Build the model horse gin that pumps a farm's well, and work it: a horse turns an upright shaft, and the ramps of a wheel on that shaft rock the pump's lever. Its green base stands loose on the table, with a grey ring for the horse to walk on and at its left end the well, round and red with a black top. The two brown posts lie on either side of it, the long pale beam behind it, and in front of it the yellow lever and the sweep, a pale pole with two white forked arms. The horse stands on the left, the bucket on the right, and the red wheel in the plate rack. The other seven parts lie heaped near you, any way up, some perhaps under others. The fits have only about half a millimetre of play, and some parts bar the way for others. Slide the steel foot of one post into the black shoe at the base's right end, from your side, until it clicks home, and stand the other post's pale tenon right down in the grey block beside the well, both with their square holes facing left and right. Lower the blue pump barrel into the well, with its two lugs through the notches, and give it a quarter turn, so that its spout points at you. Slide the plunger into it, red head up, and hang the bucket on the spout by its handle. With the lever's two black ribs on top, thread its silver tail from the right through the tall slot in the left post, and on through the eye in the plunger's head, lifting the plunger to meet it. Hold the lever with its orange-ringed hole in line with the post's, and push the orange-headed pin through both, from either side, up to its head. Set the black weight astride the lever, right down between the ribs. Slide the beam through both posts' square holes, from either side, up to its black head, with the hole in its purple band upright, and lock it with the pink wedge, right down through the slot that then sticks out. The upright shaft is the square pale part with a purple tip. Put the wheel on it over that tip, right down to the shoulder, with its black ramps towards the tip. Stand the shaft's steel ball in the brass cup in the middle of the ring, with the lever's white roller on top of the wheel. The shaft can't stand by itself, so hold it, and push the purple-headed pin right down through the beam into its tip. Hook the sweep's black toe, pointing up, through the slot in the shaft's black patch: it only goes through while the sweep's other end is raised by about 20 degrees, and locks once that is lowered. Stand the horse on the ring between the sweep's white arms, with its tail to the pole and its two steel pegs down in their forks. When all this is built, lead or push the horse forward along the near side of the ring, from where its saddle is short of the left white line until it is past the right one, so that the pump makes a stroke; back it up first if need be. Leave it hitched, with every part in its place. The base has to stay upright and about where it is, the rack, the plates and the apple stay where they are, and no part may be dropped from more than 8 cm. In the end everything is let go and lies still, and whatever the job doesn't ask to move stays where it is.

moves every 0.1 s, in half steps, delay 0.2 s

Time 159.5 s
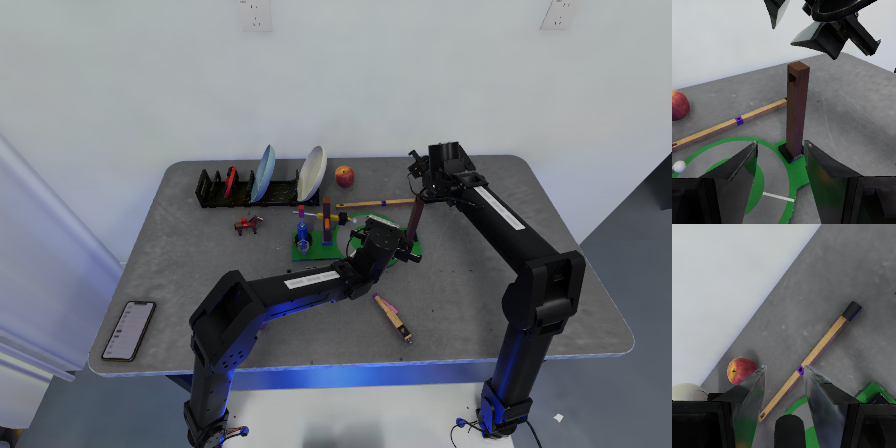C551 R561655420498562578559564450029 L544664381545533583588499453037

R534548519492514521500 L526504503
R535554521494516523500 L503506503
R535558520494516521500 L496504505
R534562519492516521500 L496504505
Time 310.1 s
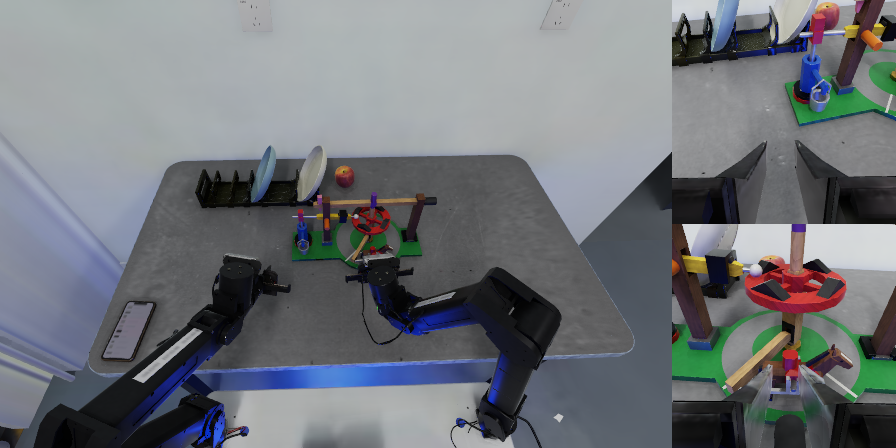C551 R527690378490533594599499510021 L455677361516554583598499482021

R506500502 L452480486499512502500
L445476486502512501500
L462480488502512501500
L471480491502512501500
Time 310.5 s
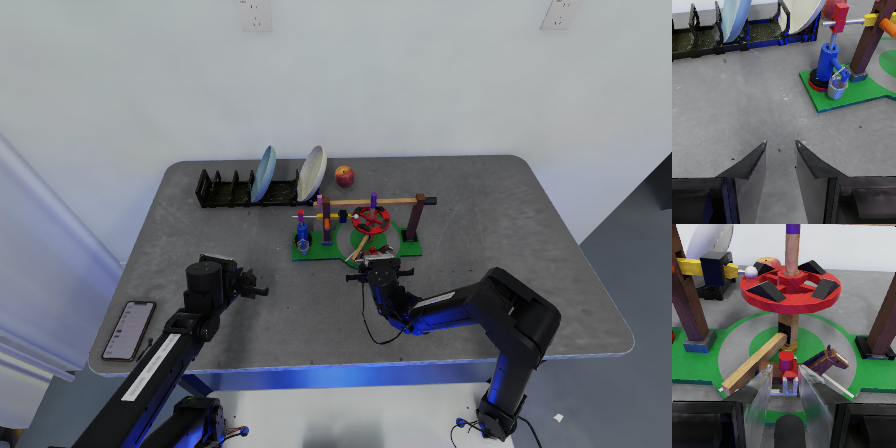C551 R527690378492533594600499508021 L445677358519557580598499478021

L475478493504510501500
L479480494504508501500
L484484496504508501500
L488482498504508501500
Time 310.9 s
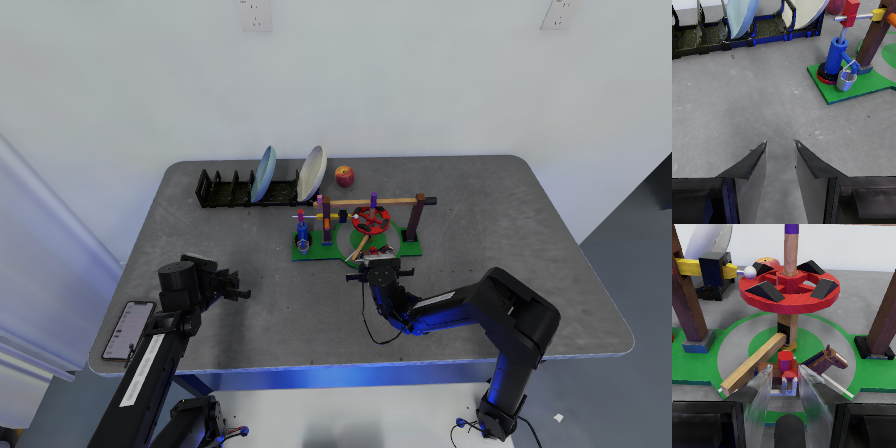C551 R528690379492533594600500508021 L439676356522559578597498474021

L490484498504506501500
L490484498504506501500
L490484498504506501500
L490484498504506501500
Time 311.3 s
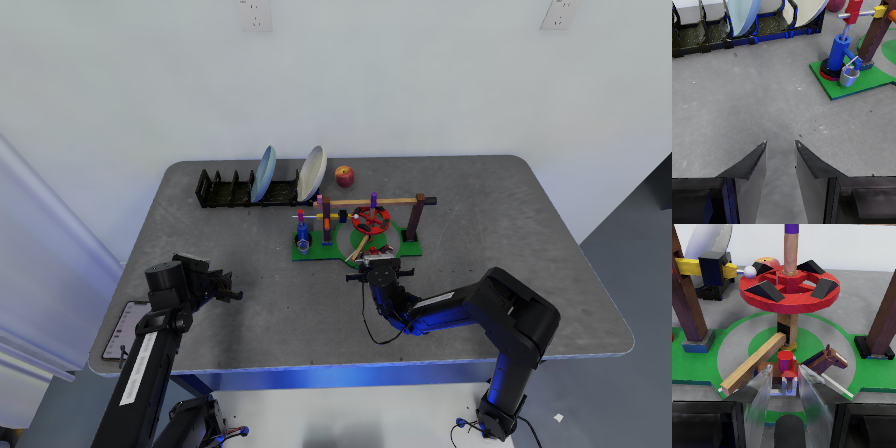C551 R528690379492533594600500508021 L436675355523559577596498473021

L494484500506504502500
L499486502506504502500
L503486503506504502500
L503486503506504502500
